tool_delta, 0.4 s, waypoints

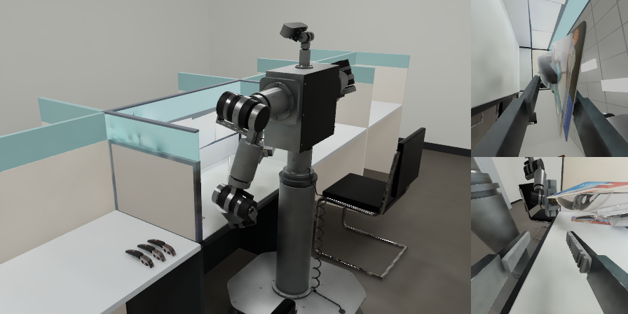R 97 734 1950, -29 29 -91, -95 5 32, 44. L 4 745 1758, 7 -23 97, -9 -97 -22, 24. Camera 906, 0 34 94, 100 0 0

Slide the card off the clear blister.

R500500500500499500501 L474474484511475497499
